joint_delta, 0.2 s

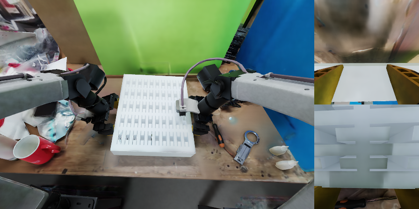R joints 23 111 75 -47 -18 -69, 328 -113 52, -1 34 -94, 100 5 1, 93. L joints -12 98 63 -47 20 -108, 305 188 68, 5 -35 -93, 100 8 3, 93. Camera 57 2 565, 54 5 -84, 6 -100 -1

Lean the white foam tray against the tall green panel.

R521391489543528516501 L485421511535484504501
